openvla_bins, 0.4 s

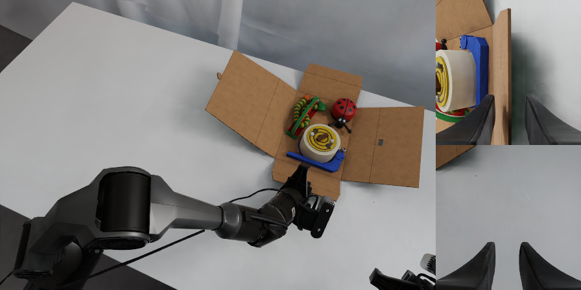R 335 232 532, 34 -11 93, 85 46 -26, 20. L 198 105 734, 53 -18 83, -24 90 35, 25. Camera 732, 0 -49 -87

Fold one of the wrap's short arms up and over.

128 128 128 128 128 128 50 128 128 128 128 129 129 50
